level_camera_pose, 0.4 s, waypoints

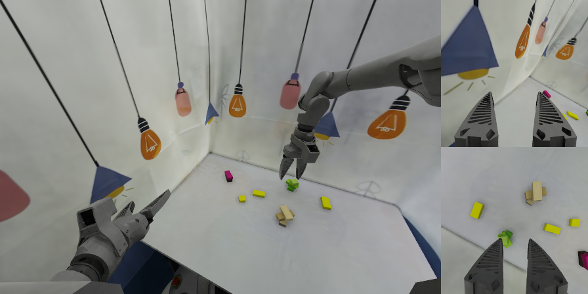R 316 499 515, -1 100 -2, -100 -2 -5, 69. L -235 417 328, 0 38 93, 95 -30 12, 119. Base. Camera 588, 0 55 84, 100 1 0
R579625379499600498400498495069 L441604332500538593595470512119 B500500500

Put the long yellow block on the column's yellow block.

R546631372499600500403499523071
